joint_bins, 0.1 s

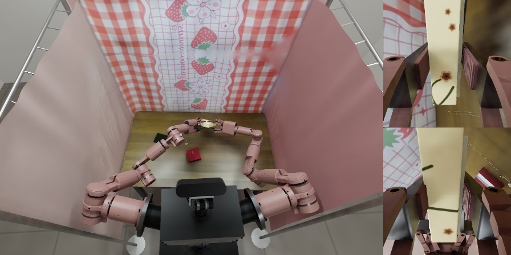R joints -62 108 146 -68 47 85 30, 584 -114 126, 46 83 -31, -69 12 -71, 27. L joints -131 -115 123 -67 -4 54 55, 576 -71 141, 50 -60 -62, -71 14 -70, 31. Camera -191 27 1330, 53 -1 -85, -5 -100 -1

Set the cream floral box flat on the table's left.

128 128 128 128 128 128 128 71 128 128 128 128 127 128 128 70
